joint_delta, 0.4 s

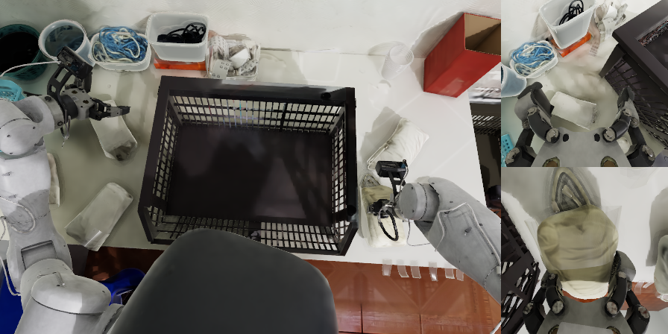R joints -128 52 103 -101 42 9 40, 417 -326 41, 10 3 -99, 26 -97 0, 89. L joints 77 -50 -124 -106 24 -29 -80, 459 447 211, 76 -30 -58, -37 -93 0, 120. Camera 170 -13 923, 28 9 -96, 30 -95 0

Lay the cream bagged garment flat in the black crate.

R573496493485509493555460
